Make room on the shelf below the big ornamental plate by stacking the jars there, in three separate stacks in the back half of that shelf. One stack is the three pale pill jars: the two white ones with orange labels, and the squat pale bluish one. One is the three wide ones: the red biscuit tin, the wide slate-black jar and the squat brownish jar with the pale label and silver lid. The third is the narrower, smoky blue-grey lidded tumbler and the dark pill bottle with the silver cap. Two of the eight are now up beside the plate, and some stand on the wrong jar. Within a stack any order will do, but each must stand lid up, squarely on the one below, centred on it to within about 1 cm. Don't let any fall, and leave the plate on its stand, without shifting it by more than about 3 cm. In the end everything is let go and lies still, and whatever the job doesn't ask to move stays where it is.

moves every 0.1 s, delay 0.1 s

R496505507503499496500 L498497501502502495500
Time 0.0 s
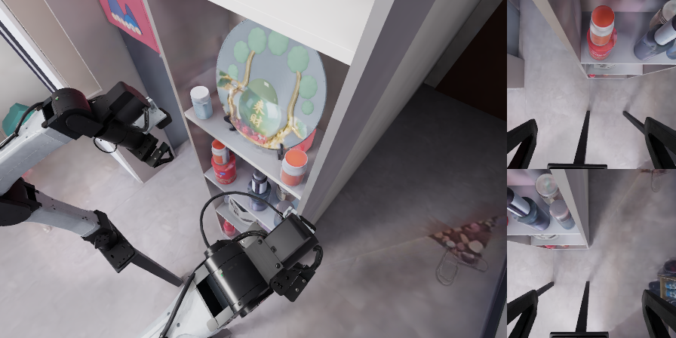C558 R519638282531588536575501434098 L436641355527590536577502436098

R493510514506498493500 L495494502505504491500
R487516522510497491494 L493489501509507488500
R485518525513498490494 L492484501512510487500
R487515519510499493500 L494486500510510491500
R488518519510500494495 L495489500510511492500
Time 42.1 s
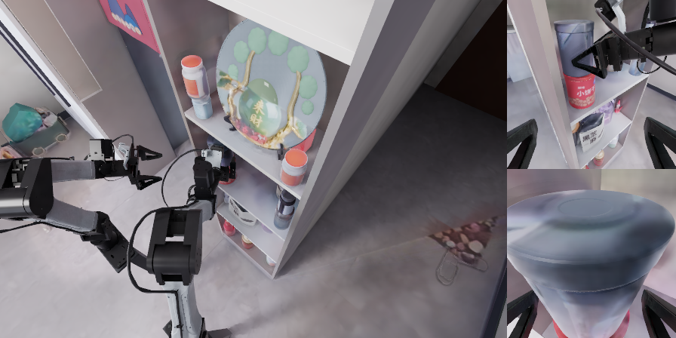C558 R473687382515525596599501485098 L420685368596519519519500402098

R507491468503508499500
R515500465503514500500
R522502464504519500500
R521498474504517500500
R523504477502518500496
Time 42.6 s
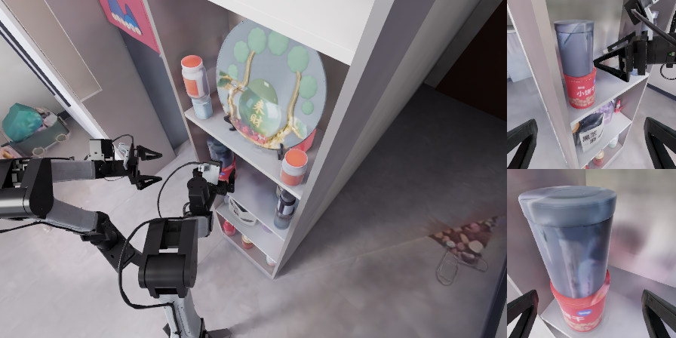C558 R474689369524523594597500475098 L420685368596519519519500402098

R524509477502518499500
R525519473500519499500
R529523469499522499495
R532525464499525499495
R535521462501528498494
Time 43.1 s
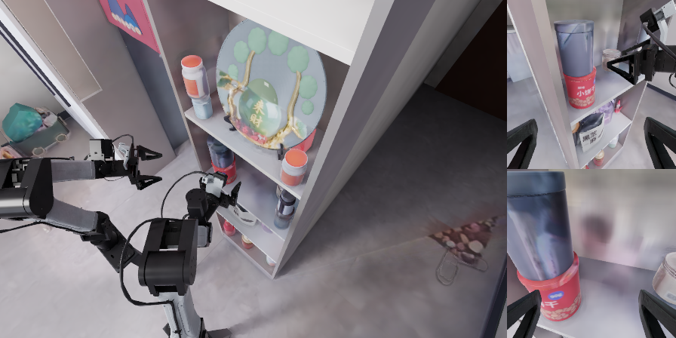C558 R482694359543520588590500457091 L420685368596519519519500402098

R536519460502529498500
R538519460501529498494
R540519459501529498500
R534514467501524498500
R534515466500524498500
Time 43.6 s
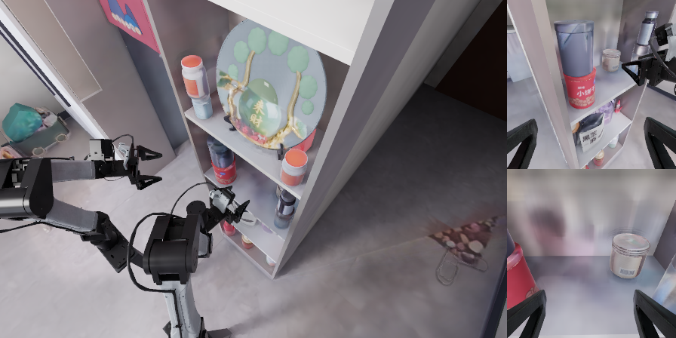C558 R492700347567515573574500432083 L420685368596519519519500402098

R536515463501526497500
R533513467501523498500
R534514466500524497500
R533511467502524497500
R528510472501521498500
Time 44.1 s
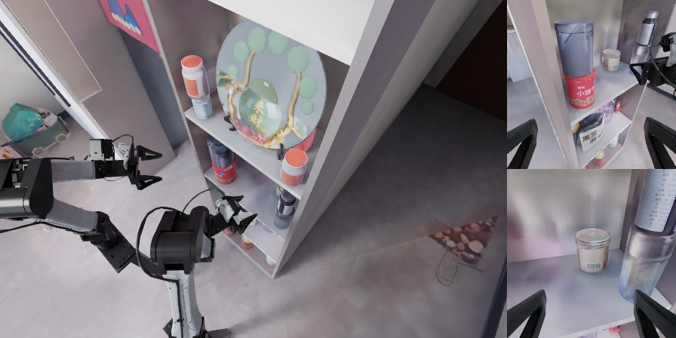C558 R500704337582512556556500417083 L420685368596519519519500402098

R527509475501519498500
R525506479503517498500
R524507481502516498500
R521505485502514498500
R519502490503511498500
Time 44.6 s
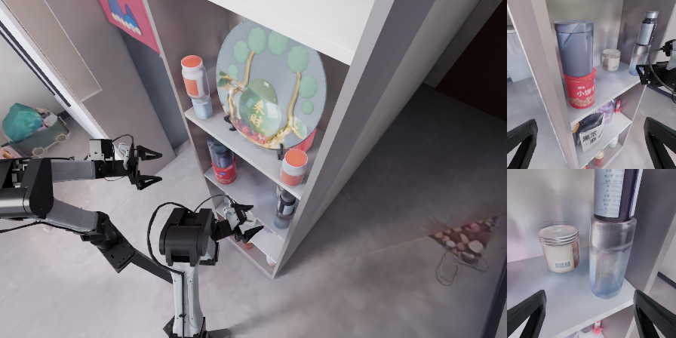C558 R507708330591510541542499409083 L420685368596519519519500402098

R518501493502509499500
R518503495500507499500
R517502496500507499500
R517504496500506499500
R515503497500506499500
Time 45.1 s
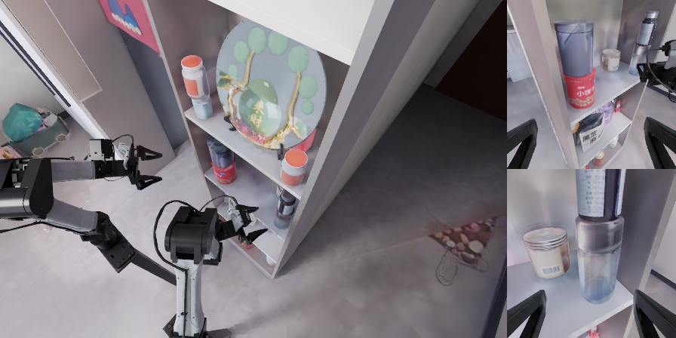C558 R511709328593508536536501407083 L420685368596519519519500402098

R513502497500505499500
R510500499500504499500
R509500498500504499500
R508500499499503499500
R508500498499503499500
R509500498499504499500
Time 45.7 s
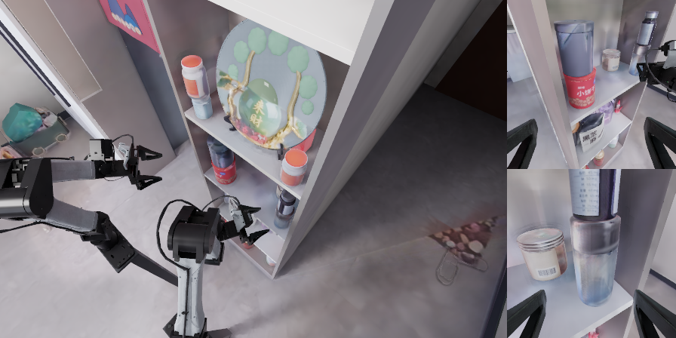C558 R512709328593508535535501406083 L420685368596519519519500402098

R507501499500503499500
R504501499
R502501498
hold
hold
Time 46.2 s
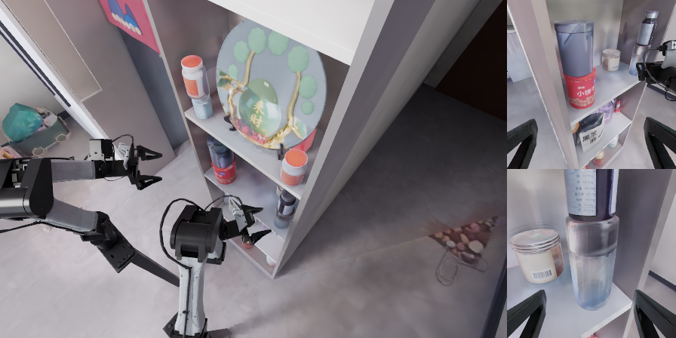C558 R514710328594507533533500406083 L420685368596519519519500402098

hold
hold
hold
R514500504
R528501509
R529502510
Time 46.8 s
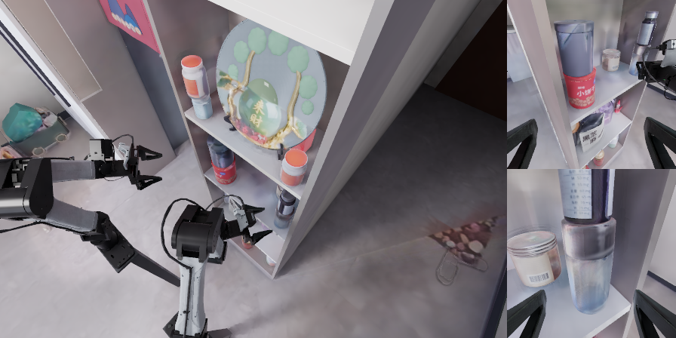C558 R517709327595506530530501405083 L420685368596519519519500402098

R526505513497496501500
R522508516496494502500
R515507514496494501500
R511506513498494501500
R509505513498494501500
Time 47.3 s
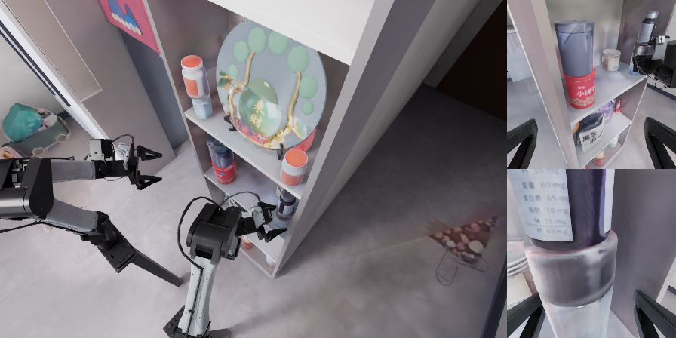C558 R529710329596507527527501404083 L420685368596519519519500402098

R509503512499495501500
R508503510499496501500
R503504508498496501466
R499505507498495501466
R498505506498496501484
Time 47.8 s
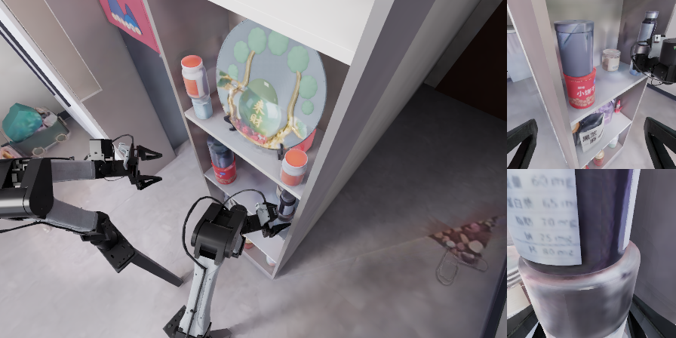C558 R533710332596507528528501404062 L420685368596519519519500402098

R498505504498496501490
R498505504498497501490
R498505504498497501490
R496493504499497501490
R495480503500497500490
R495479503
R495481501
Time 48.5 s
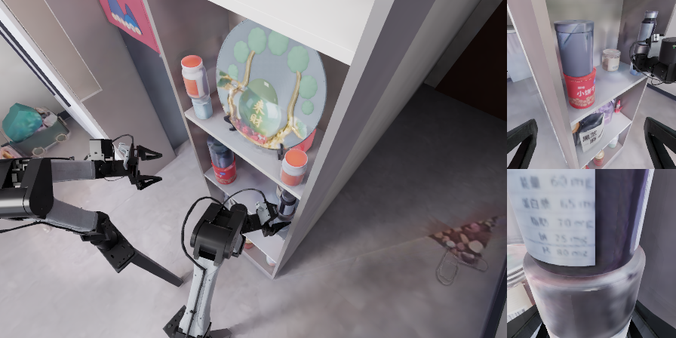C558 R532710332595508530530499405059 L420685368596519519519500402098

R496482501503499499490
R496482501503499499490
R497482501503499499490
R497482501503499499490
R498482502504500499490
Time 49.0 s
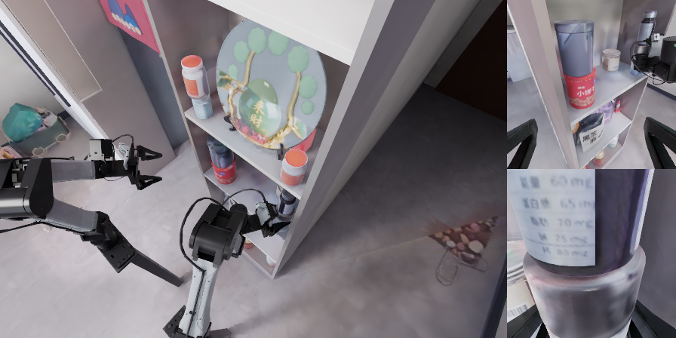C558 R532709332595510531532497405059 L420685368596519519519500402098

R499484502505500499490
R500489501504500499490
R499496500
hold
hold
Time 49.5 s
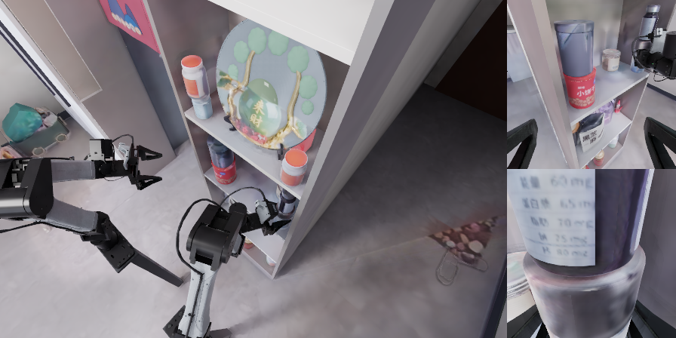C558 R532706332595508532532500405059 L420685368596519519519500402098

hold
hold
hold
hold
R490498512501495500490
R481495524501490500490
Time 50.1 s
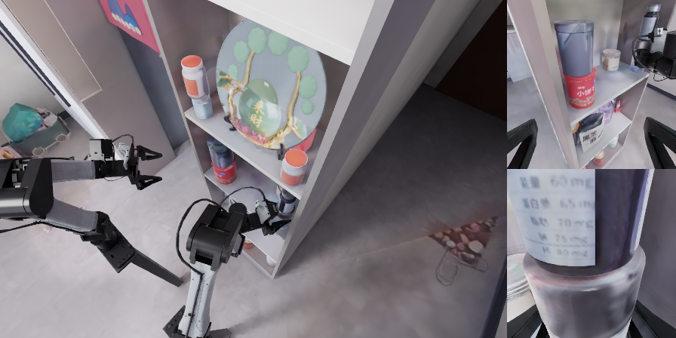C558 R532705333595507532532500405059 L420685368596519519519500402098

R482495523501491500490
R481492530502488499490
R482488535503486499490
R484487534503487499490
R480486540503484499490
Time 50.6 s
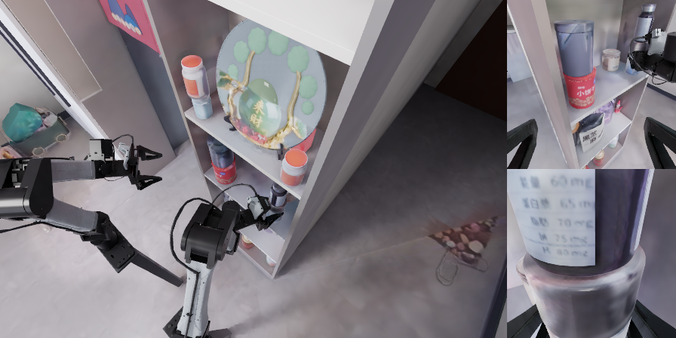C558 R525705340590507543543502410059 L420685368596519519519500402098

R477487543501481498490
R481488537501484498490
R481497539499483499490
R481506541497482499490
R484508537497484499490
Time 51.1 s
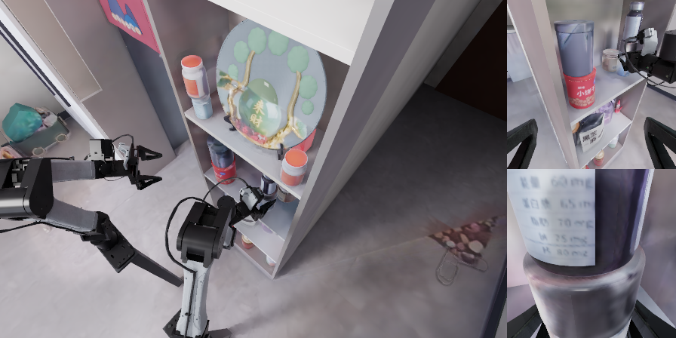C558 R518704351580508559559502419059 L420685368596519519519500402098

R489507541497482499490
R494510545496481499490
R495508550497479499490
R495505552498478499490
R499506540499483499490
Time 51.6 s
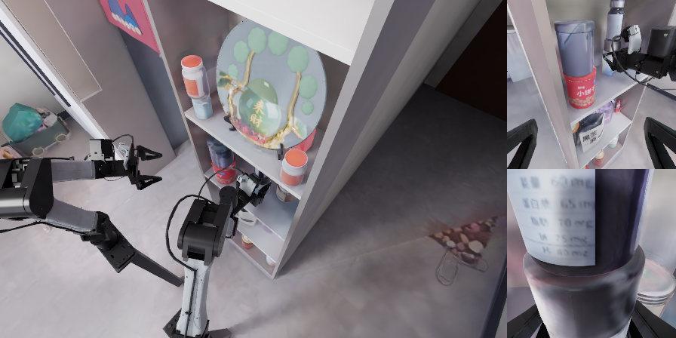C558 R513702367565508576576501435059 L420685368596519519519500402098

R498506537499483499490
R498508536499484499490
R498508535499485499490
R499507526499489499490
R500510521499490499490
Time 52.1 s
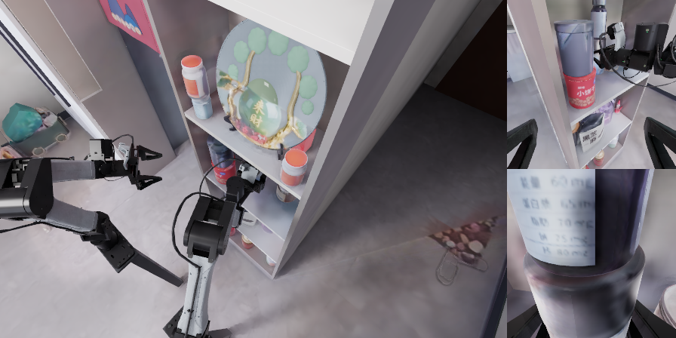C558 R511701381549507587587502450059 L420685368596519519519500402098

R502513519499492499490
R503516519499492499490
R504516516498494499490
R505514512498495499490
R506513509499497498490
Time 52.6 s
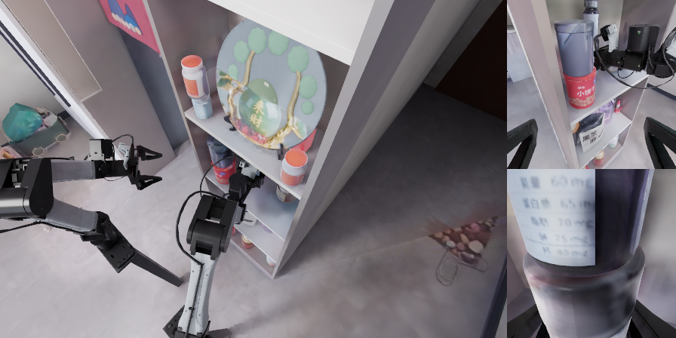C558 R509702386541507591591503458059 L420685368596519519519500402098

R506514508
R507518507
R507518506500498499490
R507513506
R507509506
